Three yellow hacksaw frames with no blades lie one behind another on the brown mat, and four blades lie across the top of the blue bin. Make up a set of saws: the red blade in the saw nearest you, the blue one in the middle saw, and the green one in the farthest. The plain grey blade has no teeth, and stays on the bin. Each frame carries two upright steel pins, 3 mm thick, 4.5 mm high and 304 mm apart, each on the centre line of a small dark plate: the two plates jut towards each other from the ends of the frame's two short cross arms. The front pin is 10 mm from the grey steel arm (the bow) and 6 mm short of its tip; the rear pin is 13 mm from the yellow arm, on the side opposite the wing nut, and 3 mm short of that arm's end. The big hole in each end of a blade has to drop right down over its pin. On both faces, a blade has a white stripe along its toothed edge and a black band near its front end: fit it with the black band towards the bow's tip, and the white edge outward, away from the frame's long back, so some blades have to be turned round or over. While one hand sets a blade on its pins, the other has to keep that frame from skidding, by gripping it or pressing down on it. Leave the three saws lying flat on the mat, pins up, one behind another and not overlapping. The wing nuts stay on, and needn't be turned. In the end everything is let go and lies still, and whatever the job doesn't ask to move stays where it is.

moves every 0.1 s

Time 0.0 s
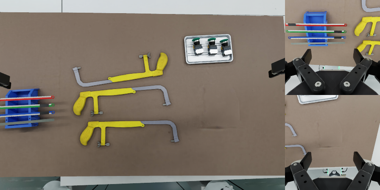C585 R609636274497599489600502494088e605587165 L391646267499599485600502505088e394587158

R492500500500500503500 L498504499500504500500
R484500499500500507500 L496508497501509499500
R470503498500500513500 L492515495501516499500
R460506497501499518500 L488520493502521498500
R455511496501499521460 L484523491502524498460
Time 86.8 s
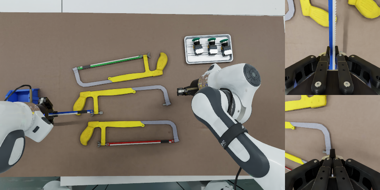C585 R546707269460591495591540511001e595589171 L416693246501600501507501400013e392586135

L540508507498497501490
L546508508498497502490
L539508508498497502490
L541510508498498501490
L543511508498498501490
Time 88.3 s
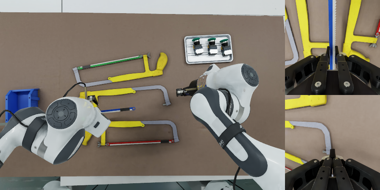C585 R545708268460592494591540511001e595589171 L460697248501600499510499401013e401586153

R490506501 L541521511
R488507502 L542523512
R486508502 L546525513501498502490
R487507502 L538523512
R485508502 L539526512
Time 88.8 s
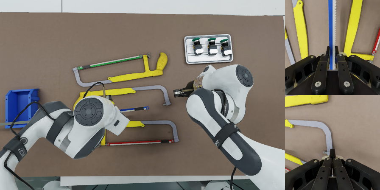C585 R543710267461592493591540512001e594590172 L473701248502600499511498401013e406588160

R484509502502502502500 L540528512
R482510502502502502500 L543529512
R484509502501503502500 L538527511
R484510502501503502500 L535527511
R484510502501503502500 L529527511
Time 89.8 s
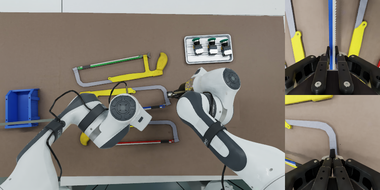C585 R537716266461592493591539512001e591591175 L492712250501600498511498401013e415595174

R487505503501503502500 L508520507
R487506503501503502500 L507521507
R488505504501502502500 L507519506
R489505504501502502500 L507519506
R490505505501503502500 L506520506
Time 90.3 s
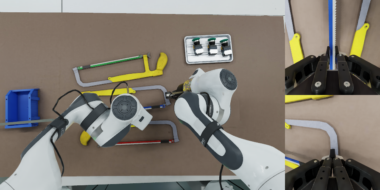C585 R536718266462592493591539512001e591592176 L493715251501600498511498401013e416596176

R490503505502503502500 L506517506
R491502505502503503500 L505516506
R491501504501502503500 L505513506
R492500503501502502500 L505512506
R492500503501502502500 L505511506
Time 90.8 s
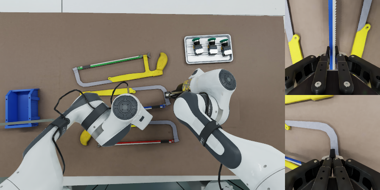C585 R535719266461592494591539512001e590592177 L493716251501600498511498401013e416596177

R492500503501502502500 L505511506
R492500503501502502500 L505511506
R493500504501502502500 L505511505
R493500504501502502500 L504509503
R493500503 L502505502
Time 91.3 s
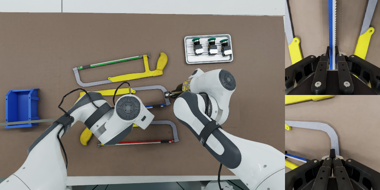C585 R535718266461592494591540511001e590592177 L494719252500600499512500401013e417598178

R494500503 L500501502
R494500503 L499499502
R495500503 L498498501
R495500503 L498499501
R496501503 L498499500
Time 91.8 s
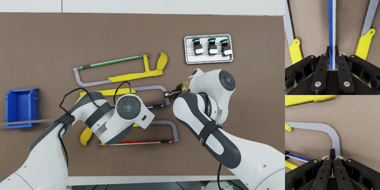C585 R534718266460591495591540510001e590592177 L495719252500600500512500401013e418598179

R497501502 L498499500
R498501501 L498499500
L498499500
L498499500
L498499500
L497499500
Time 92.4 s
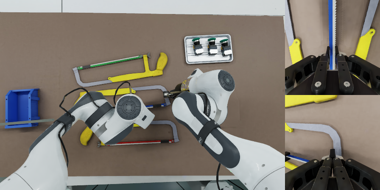C585 R533719267460591495591541510001e590593177 L495719252500600500512500401013e418598179

L497500500
L498500500
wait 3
R501502500 L499501499
R501504500 L499503499
R501506500 L499504499
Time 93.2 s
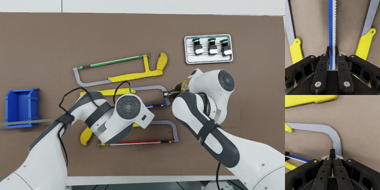C585 R533719267459591495591541510001e590593177 L494719252500600500512500401013e417598179

R501507500 L499506499
R501507499 L499507499
R501507498 L499507499
R502506497 L499506499
R503506495 L499505499
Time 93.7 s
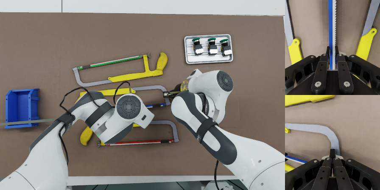C585 R533721267459591495591541510001e589593179 L494720252499600499512499401013e418598179

R504505494 L499505499
R504504493 L499505500
R505504493 L499504500
R505504493 L499504499
R505504493 L499504499
R505504493 L499503499
R505504493 L499503499
R505504493 L499503499
R505504493 L499503499
R505504493 L499503499
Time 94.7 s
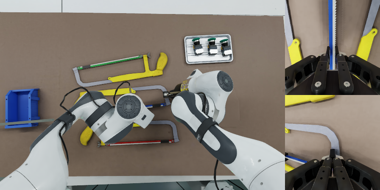C585 R533722267459591495590541510001e589594179 L494721252500600499512499401013e418598180

R505504493 L499503499
R505504493 L499503499
R505504493 L499502499
R505504493
R505504493
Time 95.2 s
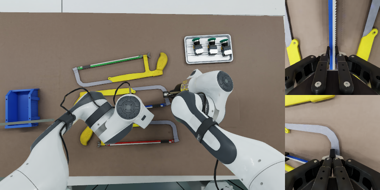C585 R533722267459591495590541510001e589594179 L494722252500600500512500401013e418599180

R505504493
R505504493
R505504493
R505504493 L499500501
R505504493 L499501501
R505504493
R505504493
R505504493
R505504493 L500501500
R505504493 L500502500
R505504493
R505504493
R505504493
R505504493 L500501501
R505504493 L500501501
R505504493 L500501501
R505504493 L500502501
R505504493
R505504493
R505504493
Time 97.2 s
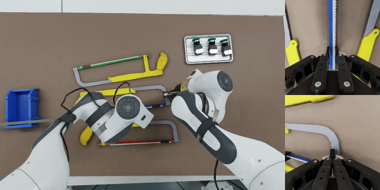C585 R533722267459591495590541510001e589594179 L494723252500600500512500401013e418599180

R505504493 L500501501
R505504493
R505504493 L500502501
R505504493 L500503501
R505504493 L501504501
R505504493 L501504501
R505504493 L502503501
R505504493 L503503501
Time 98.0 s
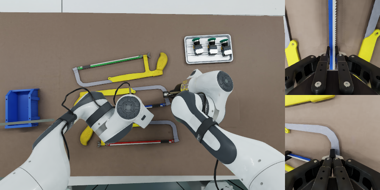C585 R533722267459591495590541510001e589594179 L494724252500600500512500401013e418599181

R505504493 L504503501
R505504493 L505503501
R505504493 L505503500
R505504493 L505503500
R505504493 L505502500
R505504493 L505502500
R505504493 L505502500
R505504493 L505502500
R505504493 L505502500
R505504493 L505502500
R505504493 L505502500
R505504493 L504502500
R505504493 L502502501
R505504492 L502501501
R505504492 L502501501
R505504492 L501500500
R505504492 L500498500
R505504492
R505504492
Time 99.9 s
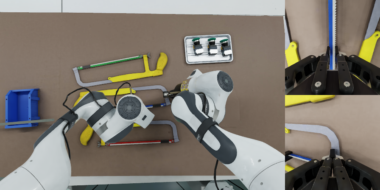C585 R533722267459591495590541510001e589594179 L495724252500600500512500401013e419600181

R505504492 L500498500499499500518
R505504492 L500498500499499500518
R505504492 L500498500499499500518
R505504492 L500498499499500500509
R505504492 L499498499
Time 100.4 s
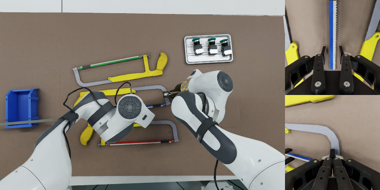C585 R533722267459591495590541510001e589593179 L495724253500600500512500401031e419600181

R505504492 L498498499
R505504492 L498498499
R505504492 L498498499
R505504492 L498498499
R505504492 L498498499
R505504492 L498498499
R505491492 L498485499
R505479492 L497471499
R505461492 L482455496
R505445492 L466441493
R506438491499500499540 L446437488500500500520
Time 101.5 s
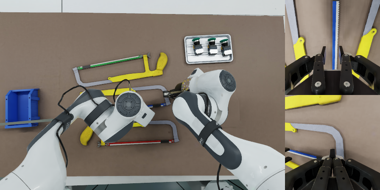C585 R532717267458591496590542511001e590592176 L494717254500600499513499401031e417598179

R508450491499500499540 L451451488500501500520
R511455492499500498540 L442457483500501500520
R513466492498501497537 L443468480499501499508
R514470493498501497525 L442473481
R514471494497501497513 L442475482
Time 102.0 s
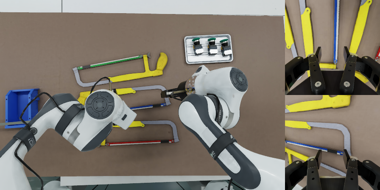C585 R532702267457590497589543512049e594589169 L478701253500600499513499401051e408590166

R514477494498501497500 L454480483
R516477495498501497500 L455481482
R518478495498501497500 L454482481
R519476495497501497500 L449482482
R518478495497501497500 L456484483
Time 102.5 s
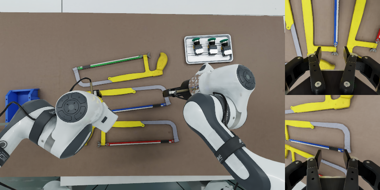C585 R533695267457590497589543513050e595588166 L462694251499600499513499401051e403587155

R519479495498501497500 L454485483
R520480495498501496500 L453486481
R521481494498501496500 L449486481
R520483494498501497500 L457489482
R521485494498501497500 L456491482
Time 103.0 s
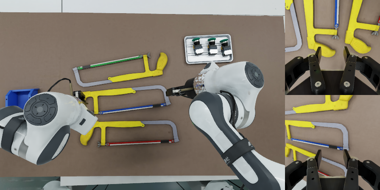C585 R535692267457590497589543513050e597587164 L448690250499600499513499401051e399586148

R522488494498501497500 L458494481
R522490494498501497500 L459496481
R521490494498501497500 L462497482
R519491493498500497500 L468497483
R518491492498500496500 L473497483
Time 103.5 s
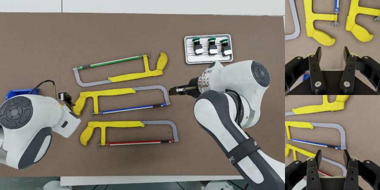C585 R538690268457590497589543511050e597587164 L436689248499600499513499401051e396585141

R518491492498500497500 L477498484
R517492493498500497500 L480498484
R517492493498500497500 L482499485
R517492493498499497500 L483499486
R516492493499499497500 L483498486
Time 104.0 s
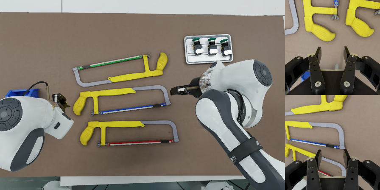C585 R540690268457590497590543511050e598587164 L430689247499600499513499401051e394585139

R516492493499499497500 L483498486
R516492493499499497500 L485498486
R515492493499499497500 L488498487
R515492492499499497500 L491498487
R514492492499499497500 L492499487
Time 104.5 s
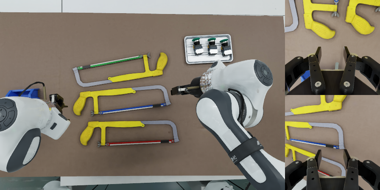C585 R540690268457590497590543511050e598587164 L428689247500600499513499401051e394585138

R514492492499499497500 L492499487
R514492492499499497500 L492499487
R514492492499499497500 L492498488
R514492492499499497500 L492498488
R512492493 L494498489
R508494494 L495498490
R504498496 L496498491
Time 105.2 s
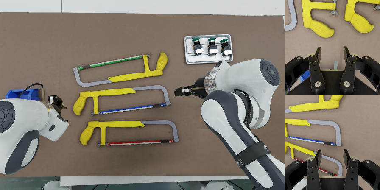C585 R544688267459591496590541512050e599586161 L427689246499600499513499401051e394586136

R501502497 L497499492
R499504498 L497499492
R499505499 L497499492
R499504499 L497499492
R499504499 L497499493
R499504499 L497499493
R499504499 L497498493
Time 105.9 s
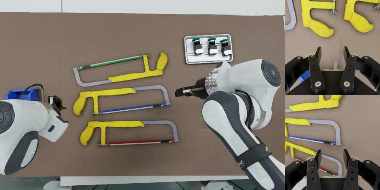C585 R544687266459591496590541512050e599586161 L427689245499600499513499401051e394586136

R499504499 L498498494
R499503500 L499499494
R498502500 L499499495
R498502501 L499499495
R498501501 L499499495
R498501501 L499499495
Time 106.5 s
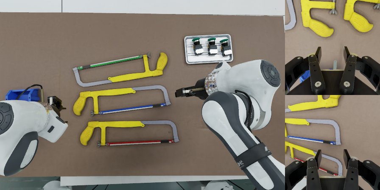C585 R544688266459591495591541511050e599586161 L427689245500600499513499401051e393586135

R498501501 L499499495
R498501501 L499499496
R498501501 L499499497
R498501501 L500499498
R498501501
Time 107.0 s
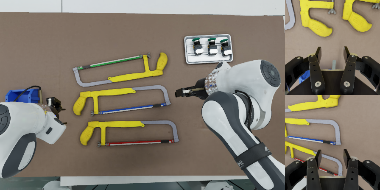C585 R544688266459591495591541511050e599586161 L426688244501600499513499401051e393586134

R498501501
R498501501
R498501501
R498501502
R499501502
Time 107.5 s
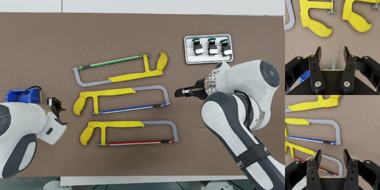C585 R544688266459591495591541511050e599586161 L427688244500600499512499401051e393586134

hold
hold
hold
hold
hold
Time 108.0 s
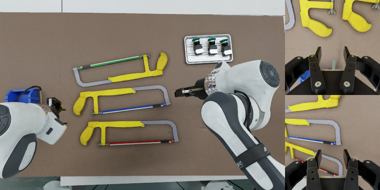C585 R544688266459591496591541511050e599586161 L427688244500600499512499401051e393586134

hold
hold
hold
hold
hold
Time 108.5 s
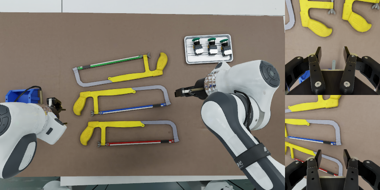C585 R544688266459591496591541511050e599586161 L427688244500600499512499401051e393586134

hold
hold
hold
hold
hold
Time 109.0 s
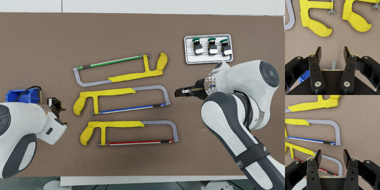C585 R544688266459591496591541511050e599586161 L427688244500600499512499401051e393586134

done
